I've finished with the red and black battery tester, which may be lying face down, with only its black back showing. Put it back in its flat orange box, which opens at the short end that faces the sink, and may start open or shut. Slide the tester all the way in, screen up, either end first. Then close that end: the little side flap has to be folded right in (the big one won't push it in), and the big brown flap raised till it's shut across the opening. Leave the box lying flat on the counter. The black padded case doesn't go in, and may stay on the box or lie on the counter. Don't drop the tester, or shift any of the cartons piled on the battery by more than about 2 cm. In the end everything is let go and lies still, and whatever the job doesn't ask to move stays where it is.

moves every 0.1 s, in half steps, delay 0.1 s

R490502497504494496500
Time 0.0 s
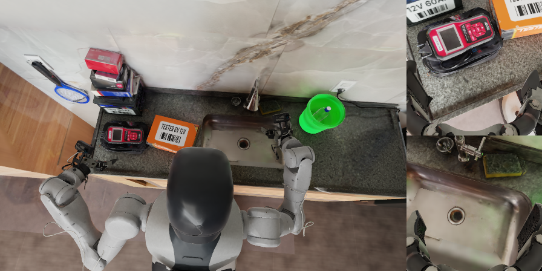C571 R588752349484557580598498521121e599764237 L385748311537556574590498456121e394751205

R477502494507490493500
R452508484513478487500e512490453 Le490470475
R434510478518468478500e510490439 Le487460467
R425518471520464474500 L498506496
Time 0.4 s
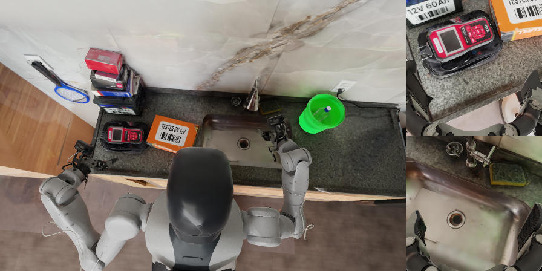C571 R581751348478552583594489532121e599764232 L386747312537555575590498457121e393749203

R419518471522464476500
R417520470520464476500 Le490464475
R415518470520462476500 Le487458471
R417516470522462476500 L500504496
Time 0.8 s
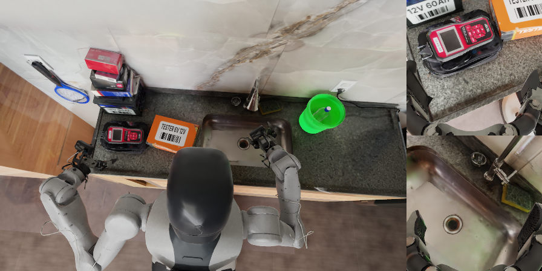C571 R565753342465543583578464552121e598764222 L385747312537556574590498457121e392745200

R417518472522462476500
R415518470520462476500
R415516470520462476500
R415514472522462476500e536470499 Le493478489
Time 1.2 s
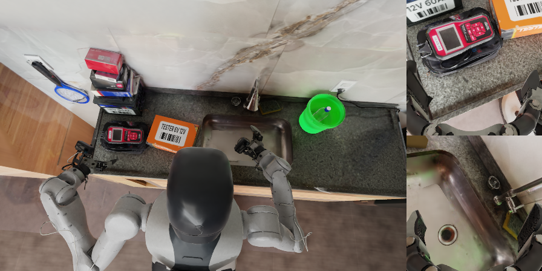C571 R548756337450537578553442562121e597763217 L385748311537556574590498457121e392743199

R417514472522460476500e553458509 Le493480489
R417520468520460472500 L511508507496506504460
R417518472522462472500 L524512518497512506460
R415512472524460474500e543466548 L553526535491526511460
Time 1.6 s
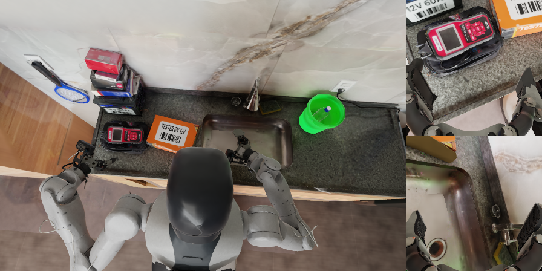C571 R531758332436535568523424561121e604757220 L386748312537558573589500455099e389740199

R417510472524460474500e540466559 L573538550487536515460
R421516473523460472500 L584544557484542520460
R421512475524462474500 L586546558484542520460
R419510475524462474500 L590546558484544520472
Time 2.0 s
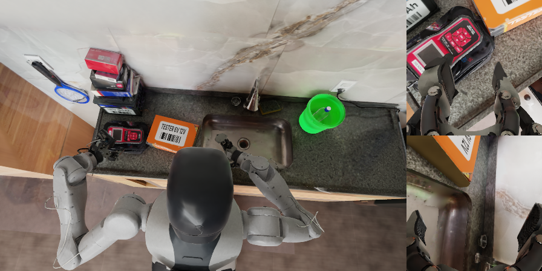C571 R513761326425538554491413548121e609753231 L400756322545569556575505434040e376734213

R417508475524462476500e495498581 L588550558484544520486
R420506479524462476500e490496587 L586550556484542520500
R422508483524460474500 L583552555482542522500
R405508495517474484500 L581552555482542522500
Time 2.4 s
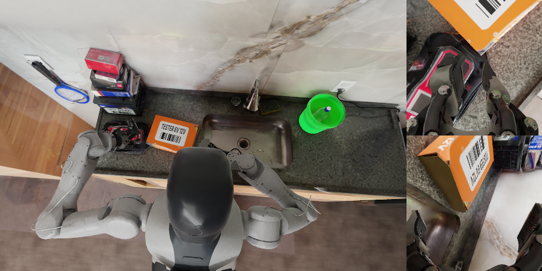C571 R497764320420545539463411527121e607754246 L418765335549581533550506413019e364716240

R390510504509488493500 L575556553480542524500
R394510504502494500500e430528573 L562564542482536524500
R408510508e444514565 L557568535486530519500
R439512510 L540560518491514507500
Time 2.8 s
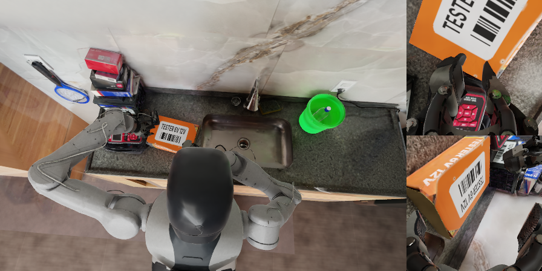C571 R478767321419548535456412519121e595760261 L433774347542590512524502403019e372683275

R456510506 L525550510
R474506506 L512536501
R484504503e500486522 L512522501
R494502503e508484517 L508512501
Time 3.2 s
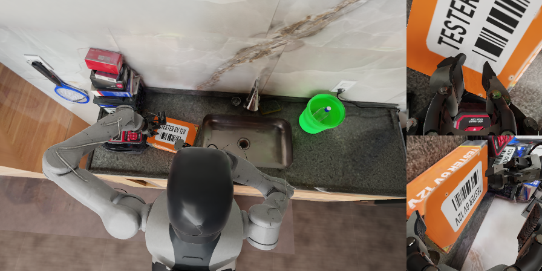C571 R469768322419547535457412519121e589761266 L437781349540591508520500402019e379682285

R502504504 L506508497
R502502504 L506506497
L506506497
L506506497
L506506497
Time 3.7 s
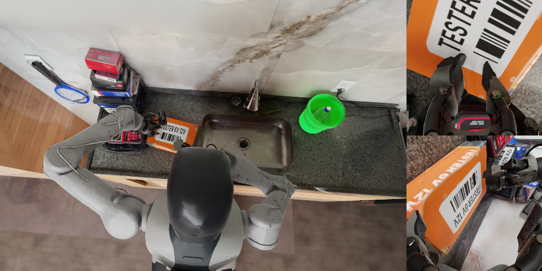C571 R469768322419547535457412519121e590760268 L437782349540591508521500402019e379682286

L504504498
hold
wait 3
L500504500
L500506500
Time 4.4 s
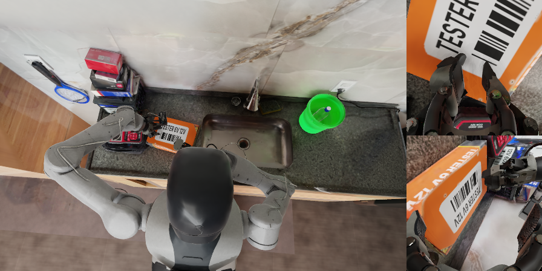C571 R469768322419547535457412519121e590760268 L438783349541591508520499402019e379683286

L500506500
L500506502
L500506502
L498508500
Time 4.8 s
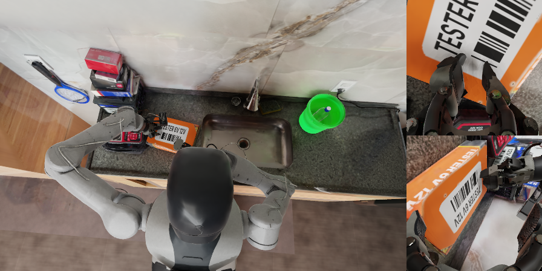C571 R469768322419547535457412519121e590760268 L438784349541591508520499402019e380683286

L498508500
L498504500
L500504500
L500506502
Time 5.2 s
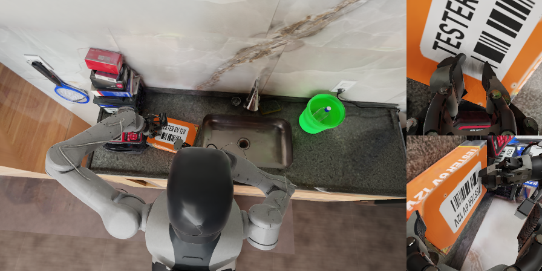C571 R469768322419547535457412519121e590760268 L438785349541591508520499402019e380684287

L498508500
L496508498
L496510496
L496510496
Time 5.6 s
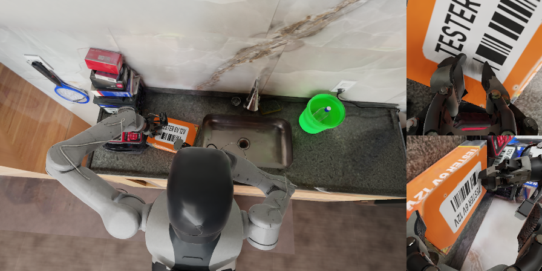C571 R469768322419547535457412519121e590760268 L439785350542591508520500402018e380684287

L495510494
L495510494
L493510495
L493510495
L493510495
R502502500 L493510495
R506506497 L493510493
R506508497 L493510493
R504508496e517482506 L493510495
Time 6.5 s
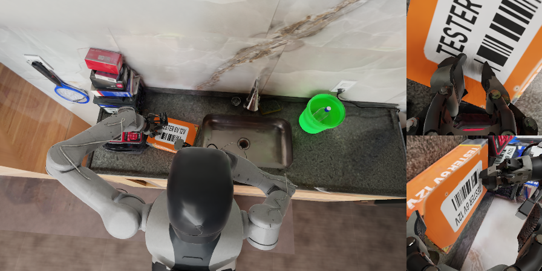C571 R470769323419547535456412518121e591759268 L439785350542590509520500402018e380684287

R502508496e515484507 L493510495
R502506500 L493510493
R502504504 L493510493
R503506508 L493510493
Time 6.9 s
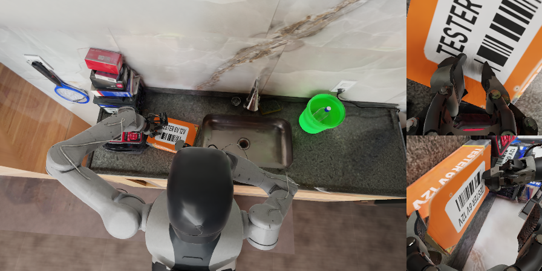C571 R470771322419547535456412519121e593757269 L439785350542590509520500402018e380684287

R509508509 L493510493
R511508509 L493510493
R517506508e520480504 L493510493
R521508506e524476502 L493510493
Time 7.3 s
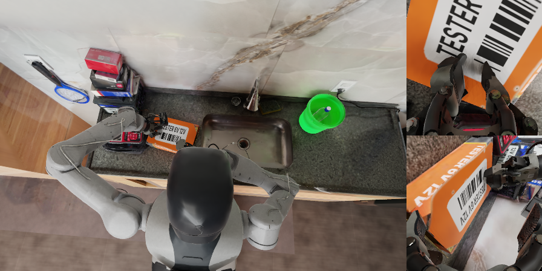C571 R472772324419547534457412519121e594756268 L439785350542590509520500402018e380684287

R524508504 L493510493
R524508500 L493512493
R522508498 L493512493
R510504497 L493512493
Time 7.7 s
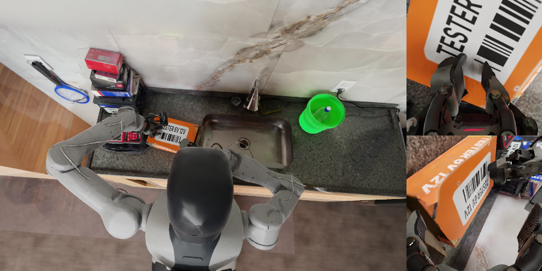C571 R476773325419548535456412518120e598753268 L439785350542590509520500402018e380684287

R506504495 L493512493
R508508495 L493510493
R512510495 L493510493
R512512495 L493510493
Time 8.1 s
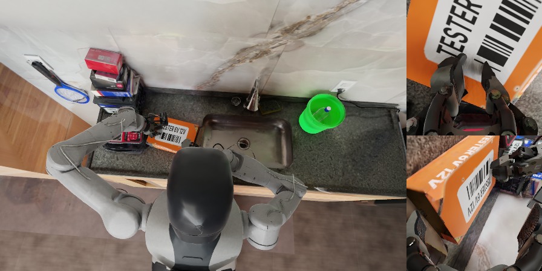C571 R478774325419547535456412518120e600752267 L439785350542590509520500402018e380684287

R510508497 L493510493
R504504496 L493510493
R500504498 L493508493
R500508498 L493508493
